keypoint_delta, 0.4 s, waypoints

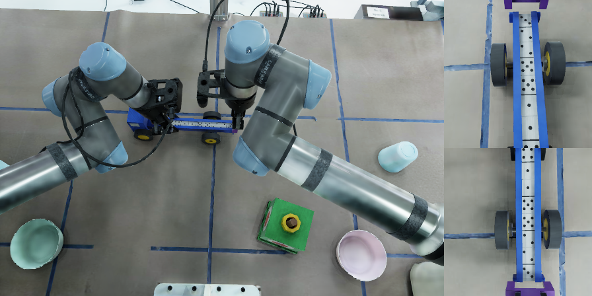R 49 710 348, 0 100 1, 5 -1 100, 21. L -130 765 357, 35 94 0, -4 1 -100, 33. Camera 807, 1 94 35, 100 -1 0

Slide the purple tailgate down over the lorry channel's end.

R497505500500500521498500480 L500500500501500534498500467
